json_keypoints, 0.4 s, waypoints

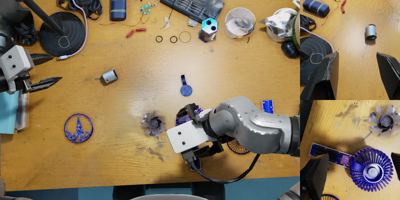R 164 -52 74, -16 42 -89, 94 35 -1, 79. L 321 242 114, 33 -72 -62, -91 -41 -1, 47. Camera 165 -4 714, 12 5 -99, -4 -100 -6
{"right": {"points": [183.2, -101.8, 181.1, 117.5, -68.8, 74.2, 209.9, -34.4, 73.5]}, "left": {"points": [282.3, 328.3, 187.4, 291.0, 228.6, 113.3, 351.8, 255.7, 113.9]}}

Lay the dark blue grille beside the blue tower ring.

{"right": {"points": [187.9, -229.0, 162.4, 110.9, -216.8, 58.4, 186.3, -151.6, 58.0]}, "left": {"points": [282.3, 328.2, 187.4, 291.4, 228.7, 113.3, 351.3, 255.4, 113.9]}}
